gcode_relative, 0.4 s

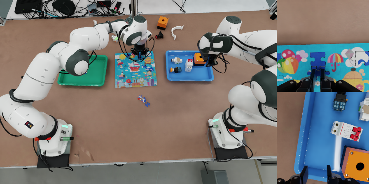R 370 -449 152, 0 0 -100, 99 14 0, 36. L 540 -19 22, -1 0 -100, -1 -100 0, 13. Camera -233 9 1076, 41 0 -91, -4 -100 -1

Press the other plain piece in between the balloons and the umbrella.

T1 G91 G1 X0.0 Y0.0 Z0.0 A0.0 B0.0 C0.0 S36.3
T2 G91 G1 X0.0 Y-0.1 Z-7.3 A-0.2 B0.1 C0.0 S5.5
